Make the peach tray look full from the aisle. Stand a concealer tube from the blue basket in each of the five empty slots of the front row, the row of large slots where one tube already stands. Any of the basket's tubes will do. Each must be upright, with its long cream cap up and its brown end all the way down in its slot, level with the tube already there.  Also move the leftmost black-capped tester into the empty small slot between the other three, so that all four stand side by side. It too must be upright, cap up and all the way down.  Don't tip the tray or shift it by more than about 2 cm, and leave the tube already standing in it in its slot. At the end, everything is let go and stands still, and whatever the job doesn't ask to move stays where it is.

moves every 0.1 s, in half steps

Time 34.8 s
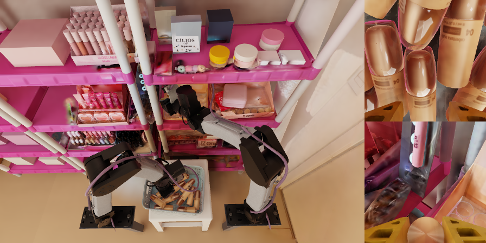C557 R477659385440537571576501564026 L474735306499600499561500421036

L509526496502494496500
L508524493502494496500
L509522491
R499502497500500500514 L504522493501496498495
R500500500500500500511 L500522491497496496495
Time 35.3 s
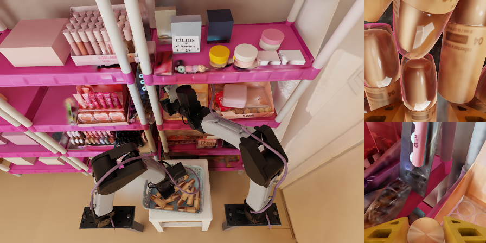C557 R477659385439537570576502565028 L474739306498600501562502422034

R498492499504500502508 L499522488495496497500
R497484501506500505500 L500520487493498496500
R499480502508500506500 L500520487493498496500
R498476499510500507500 L500520487493498496500
R500476500510500507500 L500520487493498496482
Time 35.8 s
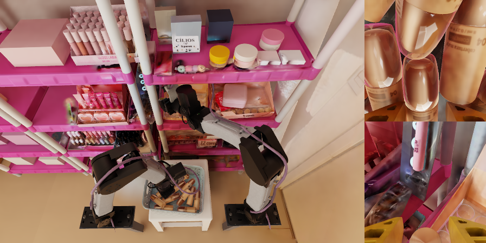C557 R476658386439535571576502565037 L474739306497600502562503422031

R501476498510500507500 L500520487493498496482
R509478487510500507500 L505520482490498493490
R519480476508500506500 L505520482490498493490
R542486450504498505500 L503504481491498495491
R560480428504498505500 L500490482491500495490
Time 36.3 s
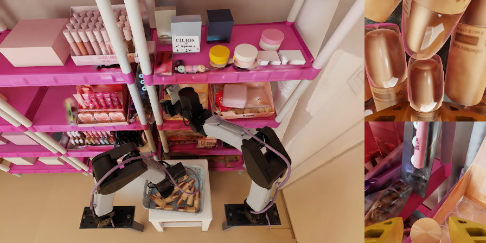C557 R479658383438534571576502565037 L474739307496600503562505422023

R576472406505498503500 L502466483497508494490
R583470397506496501500 L506446485502518492490
R573498403498488490509 L508430484509532491490
R563534413490482477509 L510428485514544490490
R546584429476474460505 L506434489520550492490
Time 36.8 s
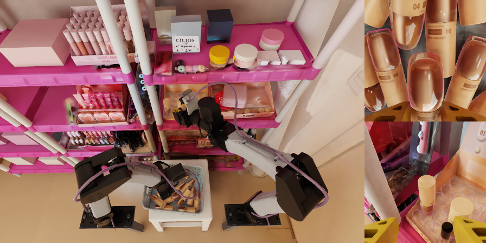C557 R493654367436534569574501568045 L476729305503600508549505413023

R536626431463466449500 L500438496525552495490
R536642422453460446500 L509440505531554492490
R539638412448454448500 L521440511536554487490
R540620401444450455500 L533448519539556486490
R541600391442448463500 L541456526543558486490
